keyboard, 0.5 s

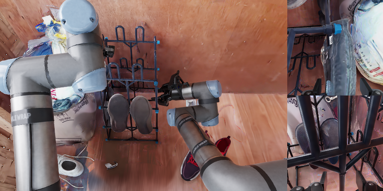R 60 789 542, -79 55 27, 32 0 95, 50. L -177 478 511, -14 84 53, -98 -18 2, 64. Camera 1065, 0 83 56, 100 0 0

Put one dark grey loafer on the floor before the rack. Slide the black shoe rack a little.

R> a1 f1 x41 L> x42
